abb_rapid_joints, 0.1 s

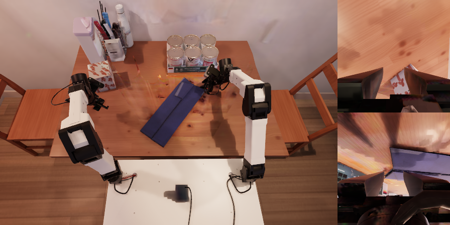R joints 7 135 103 -32 -33 -51, 515 -131 43, 28 60 -75, -92 40 -2, 35. L joints 20 88 68 -46 0 46, 328 430 139, 36 17 -92, 36 88 30, 36. Camera -169 39 958, 48 2 -88, 2 -100 -2
T_ROB_R: MoveAbsJ [6.7,134.6,102.6,-32.2,-32.6,-51.4], vmax, fine, tool0;
T_ROB_R: g_MoveTo 35.2;
T_ROB_L: MoveAbsJ [19.6,87.9,67.5,-46.3,-0.2,45.6], vmax, fine, tool0;
T_ROB_L: g_MoveTo 35.5;

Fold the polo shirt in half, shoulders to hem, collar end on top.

T_ROB_R: MoveAbsJ [6.8,135.8,102.5,-31.5,-33.2,-51.4], vmax, fine, tool0;
T_ROB_R: g_MoveTo 36.3;
T_ROB_L: MoveAbsJ [20.6,88.8,68.4,-46.3,1.5,47.6], vmax, fine, tool0;
T_ROB_L: g_MoveTo 36.7;
